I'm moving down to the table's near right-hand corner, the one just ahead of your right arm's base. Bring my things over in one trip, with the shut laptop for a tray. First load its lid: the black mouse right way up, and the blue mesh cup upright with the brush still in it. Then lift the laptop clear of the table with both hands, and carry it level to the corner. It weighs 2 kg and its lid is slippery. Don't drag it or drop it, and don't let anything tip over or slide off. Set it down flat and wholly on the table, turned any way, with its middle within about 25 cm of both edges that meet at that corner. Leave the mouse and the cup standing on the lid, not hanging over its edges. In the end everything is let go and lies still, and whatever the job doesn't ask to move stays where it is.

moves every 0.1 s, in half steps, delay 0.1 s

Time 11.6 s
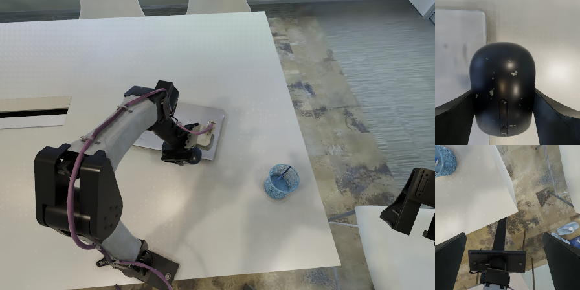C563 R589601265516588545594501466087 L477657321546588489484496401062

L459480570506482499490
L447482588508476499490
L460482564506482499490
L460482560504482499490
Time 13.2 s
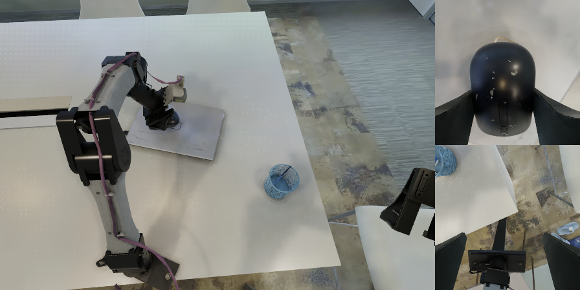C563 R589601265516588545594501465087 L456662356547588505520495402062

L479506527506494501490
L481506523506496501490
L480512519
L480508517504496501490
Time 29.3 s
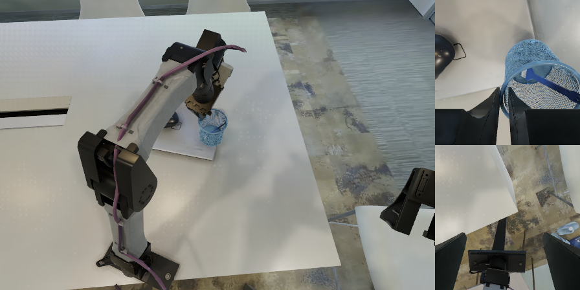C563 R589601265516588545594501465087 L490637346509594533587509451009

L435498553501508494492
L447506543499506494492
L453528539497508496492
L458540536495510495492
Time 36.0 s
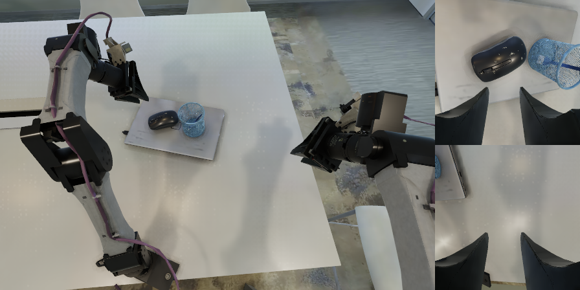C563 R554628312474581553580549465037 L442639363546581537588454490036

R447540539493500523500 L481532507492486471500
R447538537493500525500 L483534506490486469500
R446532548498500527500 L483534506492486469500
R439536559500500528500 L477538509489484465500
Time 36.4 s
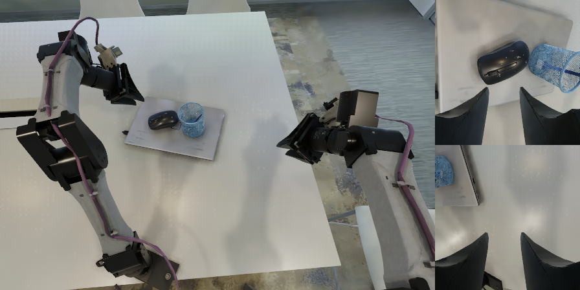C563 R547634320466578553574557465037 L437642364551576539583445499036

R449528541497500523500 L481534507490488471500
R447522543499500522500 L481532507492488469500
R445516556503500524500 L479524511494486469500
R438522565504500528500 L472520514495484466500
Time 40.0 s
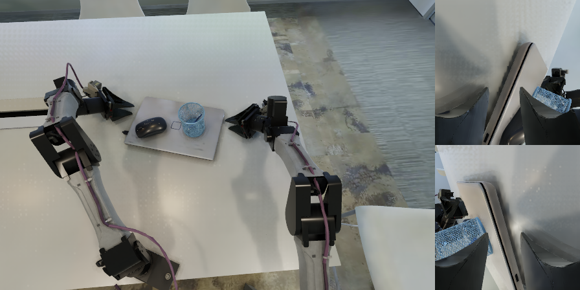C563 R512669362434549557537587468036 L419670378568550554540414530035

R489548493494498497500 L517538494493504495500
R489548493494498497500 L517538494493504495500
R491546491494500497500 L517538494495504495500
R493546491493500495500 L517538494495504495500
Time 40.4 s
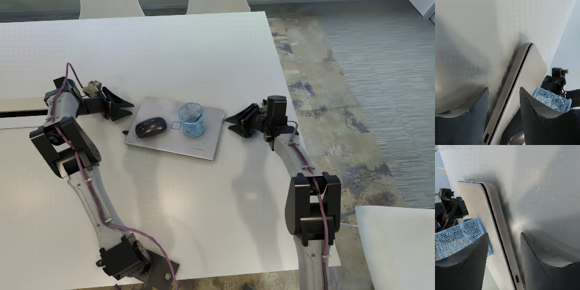C563 R512669363434548557537588469036 L419670378567550554540414530035

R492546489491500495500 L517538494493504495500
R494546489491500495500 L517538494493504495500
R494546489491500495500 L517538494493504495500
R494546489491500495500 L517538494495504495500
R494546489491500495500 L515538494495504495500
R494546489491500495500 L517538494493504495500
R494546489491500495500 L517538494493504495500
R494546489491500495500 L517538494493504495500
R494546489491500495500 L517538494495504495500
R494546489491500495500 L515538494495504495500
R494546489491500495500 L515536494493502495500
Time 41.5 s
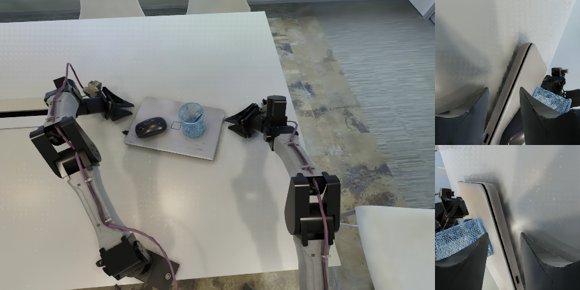C563 R511669363434548557537588469036 L419670378568550554540414530035

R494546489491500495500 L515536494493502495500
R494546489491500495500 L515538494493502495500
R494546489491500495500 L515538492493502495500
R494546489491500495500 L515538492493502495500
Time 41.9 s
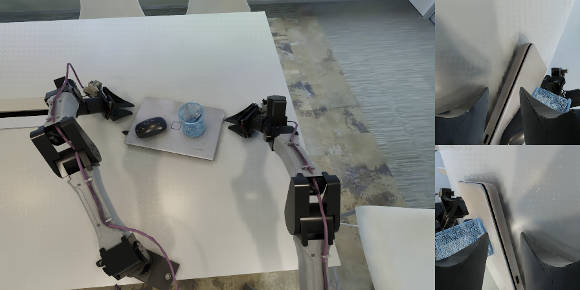C563 R511669363434548557537588469036 L419670378568550554540413530035

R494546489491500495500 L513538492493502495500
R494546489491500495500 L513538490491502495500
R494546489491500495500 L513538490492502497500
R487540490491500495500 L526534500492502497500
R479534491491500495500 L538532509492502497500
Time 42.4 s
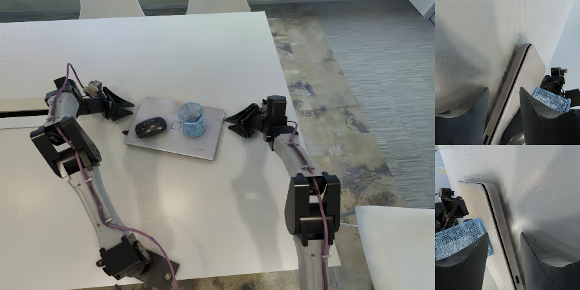C563 R511669363434548557537588469036 L419670378568549554540413529035

R473528494491500495500 L537534507491502495500
R469524494491500495500 L530534498489502495500
R465522495494500497500 L529532490489502495500
R463520497494502497500 L532530486492500497500
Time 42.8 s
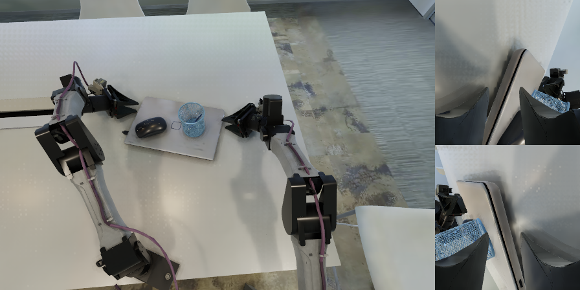C563 R508669363434549557538587469036 L423670380569549554539413529035

R467518498494502497500 L538526485492500499500
R470516500494502499500 L540524483488500502500
R476514501494502499500 L540522484488502502500
R480512501494502499500 L534520485488502502500
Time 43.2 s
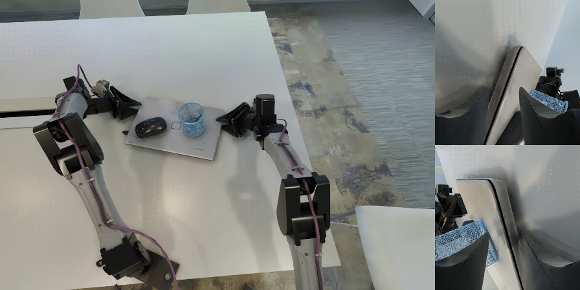C563 R503669363434550556539587468036 L426670380570546554537411528034

R476512501 L528518486490500503500
R472512502 L527518488490500503500
R472512502498502498464 L527518488490500503465
R472512502498502498464 L525520489490502503465
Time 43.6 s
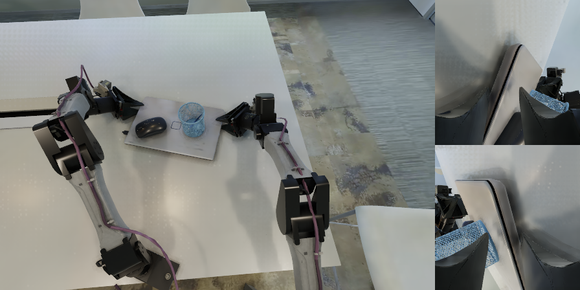C563 R504670363434551555539586466030 L427671379569548554538412529029

R468500502500500500477 L529510490494504499478
R468500502500500500477 L529510490494504499478
R468500500500500500477 L529510490494504499478
R474498501 L525502493494504497490
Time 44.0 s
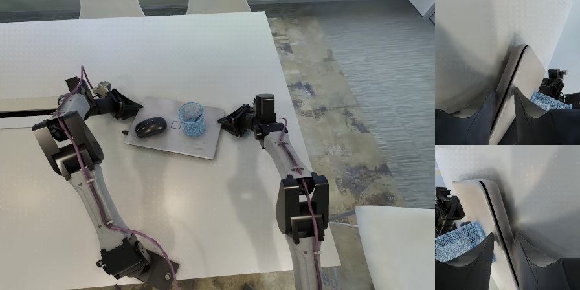C563 R504670364435552555539585466024 L427672379568549555539413530023

R476494503 L524496495492504497490
R480492503 L520492497494504499490
R482488502 L516486502496504499490
R484486504 L514482502496504497490
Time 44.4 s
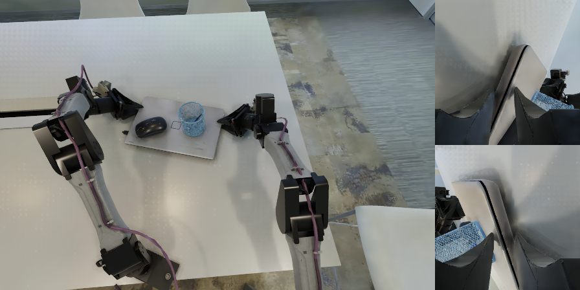C563 R504670364435552555540585466024 L427672379567551554541414530023

R489484506 L513478504497504494490
R491482505 L511474507499502492490
R491482505 L511474507499502492490
R491482505 L511474507499500490490
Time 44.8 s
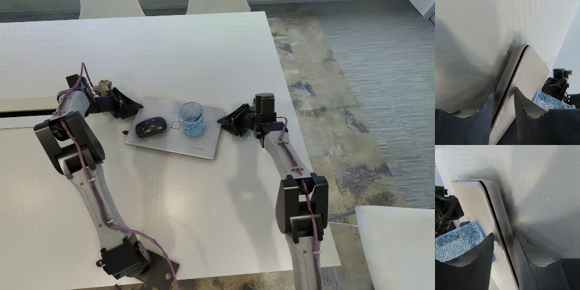C563 R504670364435553554540585466024 L427672379567553552543415531023

R491482505 L511474507501500490490
R489482506 L511474507501500490490
R491482505 L511474505501500490490
R491482505 L511474507501500490490
R489482506 L511474507501500490490
R491482505 L511474507501500490490
R491482505 L511474507501500490490
R489482506 L511474507501500490490
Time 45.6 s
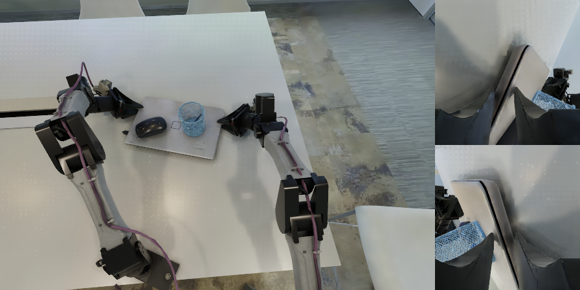C563 R504670364435553554540585466024 L427672379567553551543415532023

R491482505 L511474505501500492490
R491482505 L511474505501500492490
R491482505 L511476505501500492490
R489482506 L511474507501500492490
R491482505 L511474505501500492490
R491462505505500505490 L513460508505500489490
R493444507507500509490 L513446510510502487490
R493426507510498511490 L517434508512504484490
R495410507514496512490 L517420510516504482490
R495410509514496512490 L517420510516504482490
R495412507512496513490 L519422509516504482490
R495410507512496513490 L519422509516504482490
R495410507512496513490 L519422509514504482490
R495410507512496513490 L519422509514504482490
R495410509514496512490 L517422510516504482490
R495410509514496512490 L517422510516504482490
R495412507512496513490 L519422509516504482490
R495412507512496513490 L519422509516504482490
R493412507512496513490 L519422509514504482490
R493412507512496513490 L519422509514504482490
R495412507512496513490 L517422510516504482490
R495412507512496513490 L517422510516504482490
R495412507512496513490 L519422509516504482490
R493412507512496513490 L517422510516504482490
R493412507512496513490 L519422509514504482490
R493414505512496513490 L519422509516504482490
R493412507514496512490 L513418508516504482490
R493412507514496512490 L511412507518504481490
R495410507514496512490 L507408507520504481490
R495410507514496512490 L505404507520504481490
R493410505514494512490 L505406507520504481490
R493410505514494512490 L507404509520504481490
R491410505514494512490 L509406509522504481490
R491410505514494512490 L509406509522504481490
R491410505514494512490 L511406507520504481490
R491410505514494512490 L511406507520504481490
R493410505514494512490 L511406507520504481490
R493410505514494512490 L511406507520504481490
R493412505513494510490 L511406507520504481490
R491412505513494510490 L511408507520504481490
R493412505513496510490 L511408507520506481490
R493414505513496510490 L511412505518506481490
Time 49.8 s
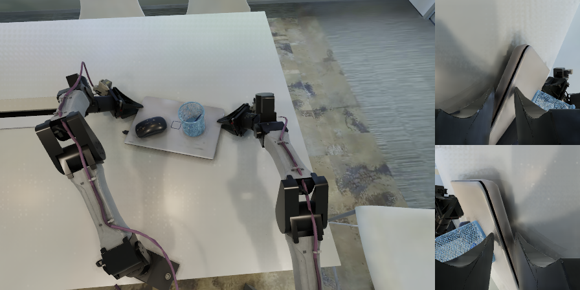C563 R504670364435553554540585466024 L427671379567553552543415531023

R493414505512496511490 L511412505518504481490
R493414505512496511490 L509412507518504483490
R493414505512496511490 L511412505518504481490
R493414505512496511490 L511412505518504481490
R493414505512496511490 L511412505518504481490
R491414505512496511490 L511412505518504481490
R493414505512496511490 L511412505518504481490
R492418503512496511490 L511414505516504482490
R492418503512496511490 L510414503516504484490
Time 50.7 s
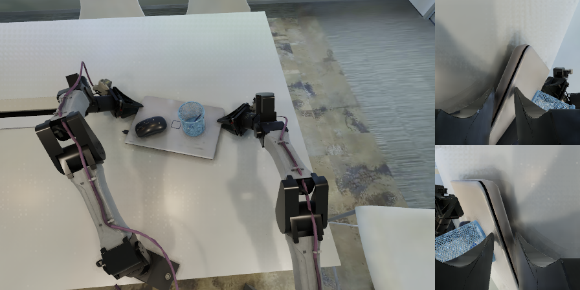C563 R504670364435552555540585467024 L427671379568552552542415530023

R492418503512496511490 L510416503516504484490
R492420503512496511490 L510418503516504484490
R492420503510496511490 L510420503514504482490
R492422501510496511490 L510424501514504482490
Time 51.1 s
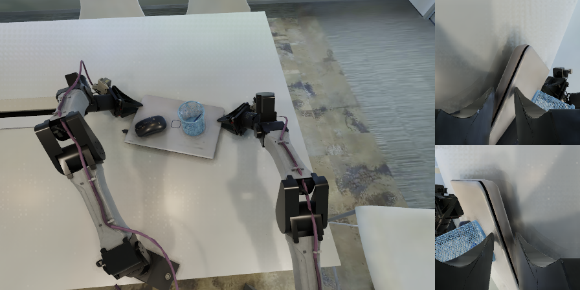C563 R504669364434552555540586468024 L427670380568552552543415530023

R492422501510496511490 L510424503514504482490
R492424501509496509490 L510424501514504482490
R492424501509496509490 L510424501514504482490
R492422503509496509490 L512426500514504482490
R492422501509496509490 L510424501514504482490
R492422503509496509490 L510426501512504482490
R492424501509496509490 L510426501512504482490
R492424501509496509490 L510426501512504484490
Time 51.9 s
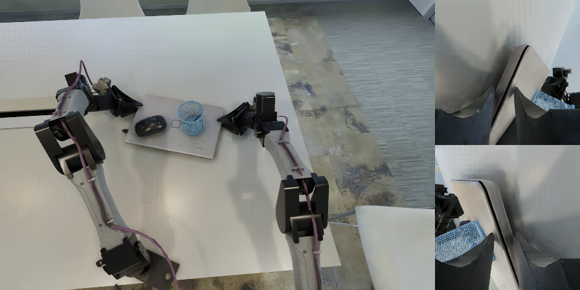C563 R504669364434551555540586468024 L427670380568551553542414529023

R492424501509496509490 L510426501514504484490
R492422499507498509490 L512422498510504485490
R490420499505498507490 L512420496508504485490
R490412497503498508490 L514410498508504487490
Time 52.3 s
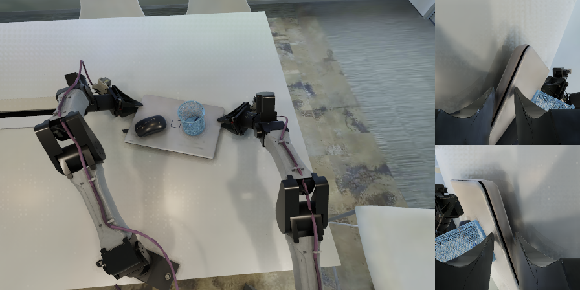C563 R504669364434552555540586467024 L427670380568552552542414530023

R490402499505500505490 L514400500508504487490
R494404497505502505490 L520398497506504487490
R497412492503502504490 L527402492504504485490
R505416491504504503490 L531406492506504485490
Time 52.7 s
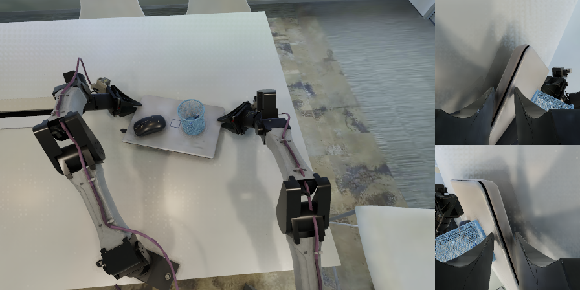C563 R504666362434554552540584464024 L427667378568554550542416533023

R511422492506504503490 L533412491508504485490
R518428483506504503490 L538420485506504485490
R519436477504502503490 L546428480504504483490
R524442470 L553436475502506484490
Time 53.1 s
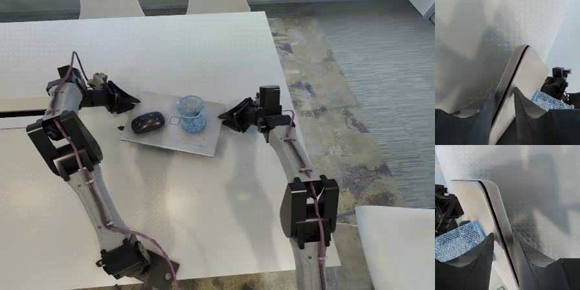C563 R505659361434553553540585465024 L428660376568553551542415532023

R528446468503502506490 L559438474502506484490
R533452461503502506490 L562442469502506484490
R535456457503502506490 L564446467502506484490
R536462453 L568452463500506484490
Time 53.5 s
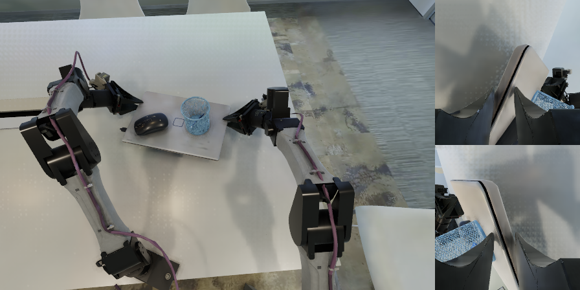C563 R510656356435553554539585465024 L433657372568553550543415532023

R538470451 L569460460500506484490
R539476446 L571466456498506484490
R541480442499502506490 L572470454498508484490
R540482438499502506490 L574472452498508484490
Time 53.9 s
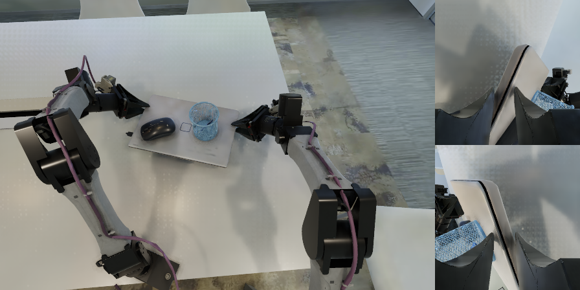C563 R517654349436553555539585464024 L441655367569553550543415531023

R542482438499502506490 L574472452498508484490
R542484436499500506490 L576472449498508484490
R544486434499500506490 L578474449496508484490
R543490432499500508490 L580476447496508486490
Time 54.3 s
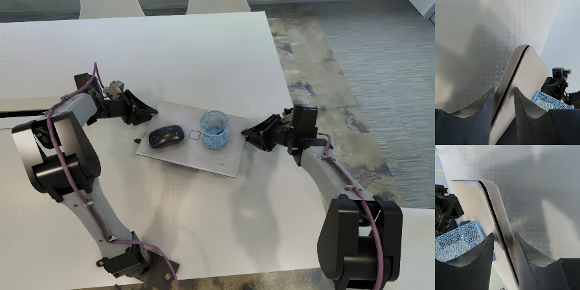C563 R525654340437553557538585463024 L449655360570553548544415530023

R543492430497500508490 L579480445496508486490
R543496428497500508490 L579484443494508487490
R540498426495500509490 L579486443494508487490
R540500422493500511490 L577488443494508487490
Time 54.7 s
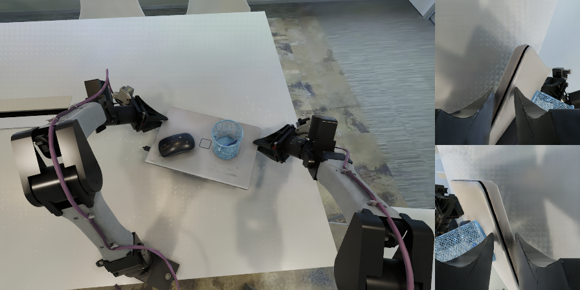C563 R535653331438553558537585463024 L459654352571553547545415528023

R538504420491500511490 L577490441494508487490
R535504419490500513490 L575492441492508487490
R533506419490498513490 L575494441492508489490
R531508419490498515490 L573496444492508489490
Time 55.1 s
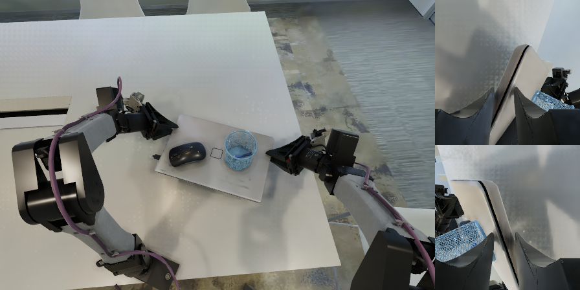C563 R544653322440552560536585462024 L468654345572552545545415527023

R529508419490498515490 L571498444492508489490
R526508420488498518490 L569500444491508491490
R522508420488498518490 L567500445491506491490
R520506423491498519490 L566500449493506491490
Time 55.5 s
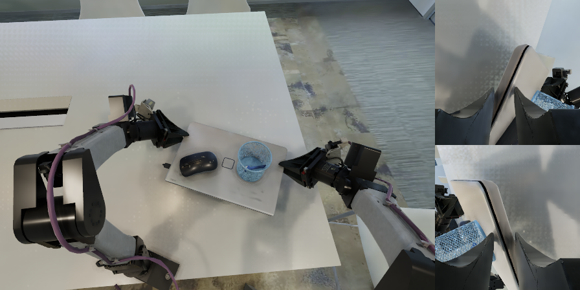C563 R552653312441553561536585461024 L478653337573553544546415526023

R516506425491498521490 L564502451493506493490
R512508428489498522490 L560504452491506493490
R509508430489498524490 L556506454491506493490
R505508433489498526490 L553508457491506495490
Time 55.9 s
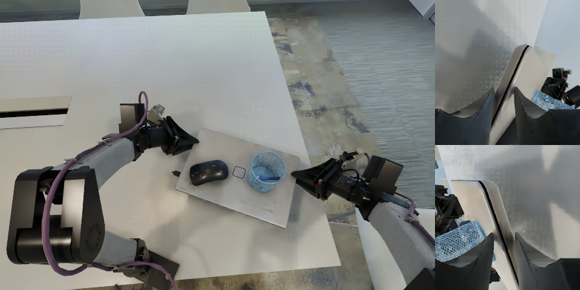C563 R560652305442552563535585461024 L486653331574552543546415525023

R501506435491498525490 L551508459491506495490
R498506440492496527490 L547508461491504495490
R494504442492496527490 L544508464491504495490
R489504447492496527490 L540508466491504495490
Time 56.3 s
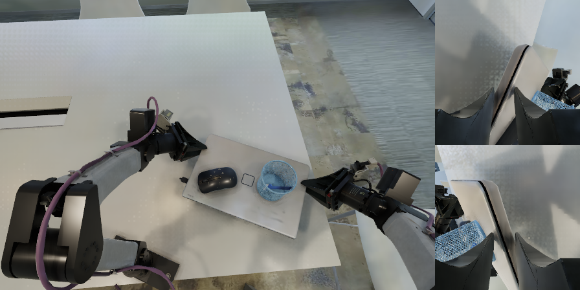C563 R566652298443552564534585460024 L493653326575552541546415524023

R487502451492496529490 L536508471491504495490
R484514458492496529490 L533522473490502497490
R483526462492498529490 L529536476486502498490
R475536467492496531490 L521548479486502498490
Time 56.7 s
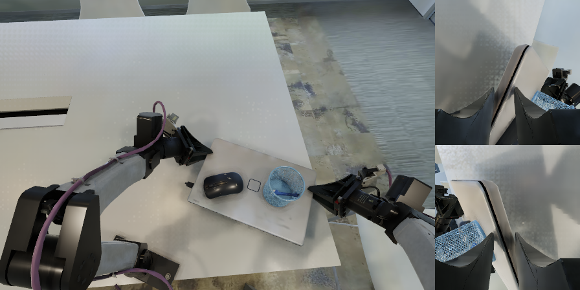C563 R570653294444553564534585460024 L497653322575552541547415524023

R469548468490496532490 L517558478484502498490
R466558470488496534490 L513570480482502498490
R461570469486496534490 L511582478480502501490
R459576467484496534490 L509588477478502501490
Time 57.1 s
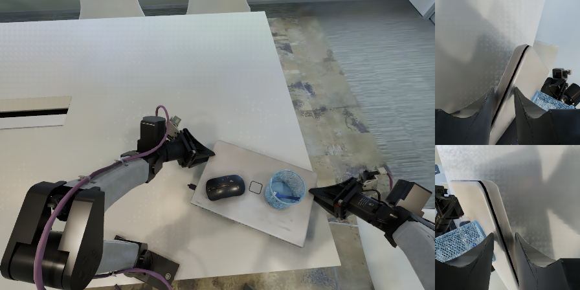C563 R571656294445552566535586462024 L498657322575551542546414522023

R459574465486494534490 L509588475478502501490
R459570465486494534490 L509586475478502499490
R457566465486494534490 L508582473480500499490
R456564461486496532490 L506580471478500501490
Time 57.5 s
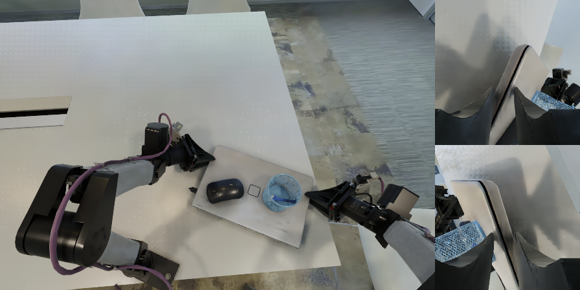C563 R572664294445552565534585461024 L498665322575552541546414523023

R456560459484496530490 L504574469478500503490
R456552459482496531490 L504566469478500503490
R458548459482496529490 L502562469478498503490
R458548459482496529490 L500558472478498505490
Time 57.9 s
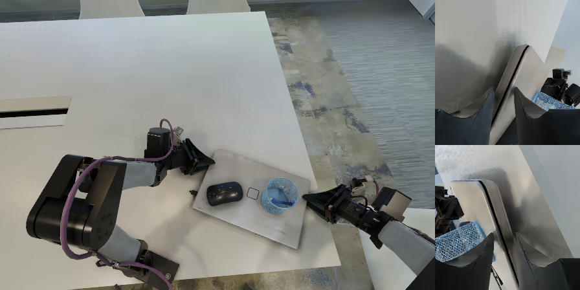C563 R571669293445553565534585460024 L498670321575553540547415524023

R458548457481498527490 L500558472479498507490
R460550457481498525490 L498558472479498507490
R460550455479498525490 L496560472479498509490
R459554453477498523490 L494564471477496509490
